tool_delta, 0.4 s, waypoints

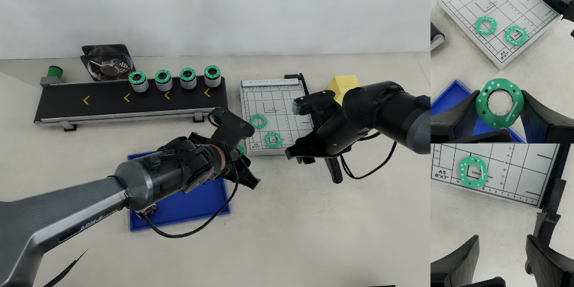R 213 523 245, -4 99 11, 96 0 29, 53. L 41 524 237, 38 82 42, 76 -2 -65, 44. Camera 589, 0 89 46, 100 0 0

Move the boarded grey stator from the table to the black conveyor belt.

R500500500 L520445515510498486494
